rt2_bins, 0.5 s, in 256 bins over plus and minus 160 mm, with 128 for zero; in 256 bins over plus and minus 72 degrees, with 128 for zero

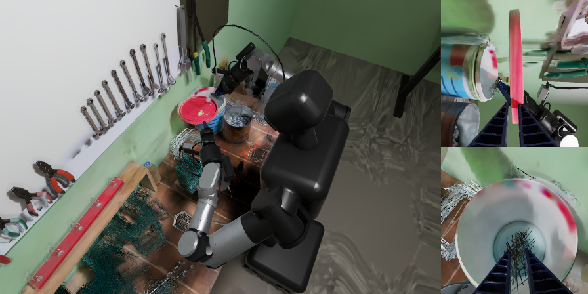R 501 -319 255, 58 41 -71, 57 -82 0, 19. L 419 -70 335, 68 -72 -13, 9 -9 99, 14. Camera 41 475 1211, 25 -46 -85, -88 -48 0

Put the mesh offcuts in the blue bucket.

0 151 145 77 121 138 128 245 128 128 128 128 128 128 255
